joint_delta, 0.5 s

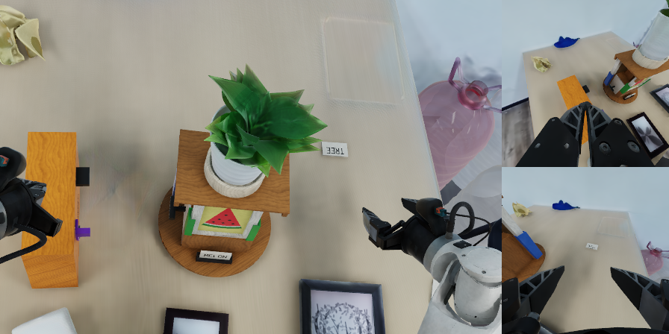R joints -89 -88 120 -118 -35 50 68, 452 -300 139, 77 23 -59, 26 -96 -3, 80. L joints 133 -6 -144 -119 -85 57 -10, 423 291 296, 58 -36 -73, -49 -87 4, 0. Camera 11 193 1170, 45 -21 -87, -9 -98 19

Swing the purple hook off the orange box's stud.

L534803583577195487742500
